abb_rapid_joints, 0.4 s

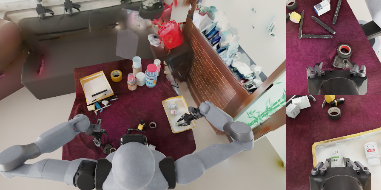R joints 40 24 -106 81 43 10 -57, 423 -332 27, 1 52 -85, 100 -2 0, 36. L joints 111 9 -61 -125 -23 20 58, 274 224 101, -8 -33 -94, -98 22 1, 78. Camera -128 -25 1313, 54 -2 -84, -3 -100 0
T_ROB_R: MoveAbsJ [39.6,24.3,-106.3,81.3,43.2,9.8,-57.4], vmax, fine, tool0;
T_ROB_R: g_MoveTo 36.0;
T_ROB_L: MoveAbsJ [111.4,8.9,-61.0,-125.4,-22.8,19.9,58.0], vmax, fine, tool0;
T_ROB_L: g_MoveTo 78.4;

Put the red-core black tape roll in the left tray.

T_ROB_R: MoveAbsJ [38.3,24.0,-104.4,81.1,42.6,9.4,-58.0], vmax, fine, tool0;
T_ROB_R: g_MoveTo 49.8;
T_ROB_L: MoveAbsJ [116.4,10.9,-57.8,-130.8,-19.6,19.5,51.5], vmax, fine, tool0;
T_ROB_L: g_MoveTo 84.4;
